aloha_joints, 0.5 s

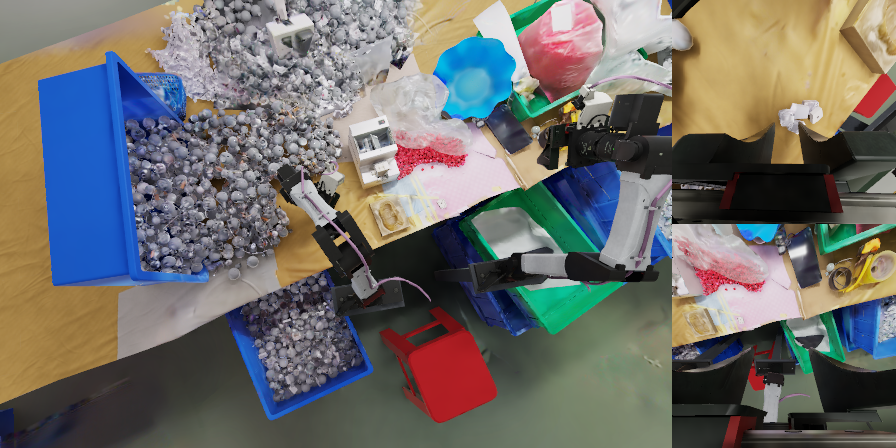R joints -11 86 112 -88 -5 -9, 274 -271 324, 47 0 -88, 0 -100 0, 87. L joints 26 114 76 -65 24 72, 281 324 36, 0 -45 -89, -68 -65 33, 37. Camera 67 323 1117, 16 -2 -99, -16 -99 0
[0.453, 1.992, 1.330, -1.129, 0.416, 1.251, 0.43, -0.185, 1.497, 1.947, -1.540, -0.087, -0.161, 1.00]

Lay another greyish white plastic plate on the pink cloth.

[0.447, 2.042, 1.335, -1.122, 0.417, 1.245, 0.42, -0.185, 1.497, 1.947, -1.540, -0.087, -0.161, 1.00]
